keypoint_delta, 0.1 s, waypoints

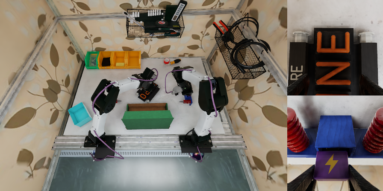R 305 759 438, 53 85 -1, 0 1 100, 35. L 20 786 513, 29 87 39, 79 1 -61, 62. Camera 840, -3 87 49, 100 4 0

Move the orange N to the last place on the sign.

R497511502500500510500498497 L500516502507497498500498505
